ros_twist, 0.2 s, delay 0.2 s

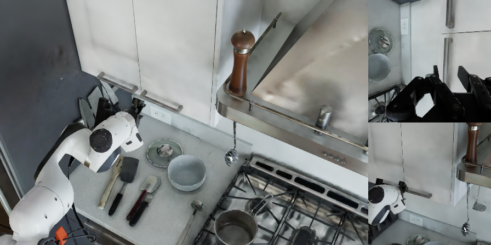R 555 184 573, 82 29 -50, 51 5 86, 41. Camera -258 -607 1753, 54 40 -74, 59 -80 0

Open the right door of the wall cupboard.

twist: {linear: {x: 0.063, y: 0.023, z: -0.033}, angular: {x: 0.00, y: 0.00, z: 0.00}}
gripper: {position: 0.041}
